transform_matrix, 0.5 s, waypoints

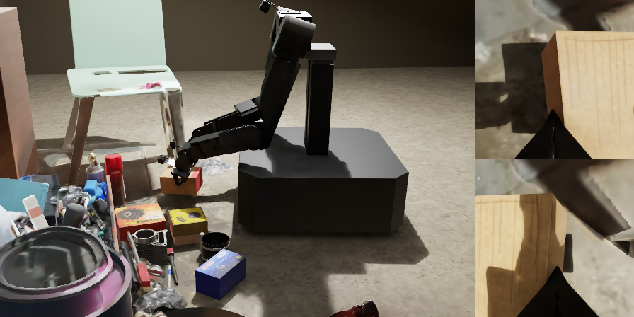R 541 -107 98, 37 23 -90, -4 -96 -26, 0. L 553 22 96, 29 -31 -91, -21 -94 26, 0. Base. Camera 257 1995 926, 3 -94 -34, -100 -3 0
right matrix: 0.929 -0.044 0.369 0.541 -0.136 -0.964 0.228 -0.107 0.345 -0.262 -0.901 0.098; gripper: 0.000
left matrix: 0.935 -0.210 0.287 0.553 -0.116 -0.943 -0.313 0.022 0.336 0.260 -0.905 0.096; gripper: 0.000
base: 0.000 0.000 0.000

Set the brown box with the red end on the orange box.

right matrix: 0.929 -0.044 0.367 0.542 -0.136 -0.964 0.229 -0.106 0.343 -0.263 -0.902 0.128
left matrix: 0.934 -0.209 0.290 0.554 -0.114 -0.943 -0.312 0.024 0.339 0.258 -0.905 0.125
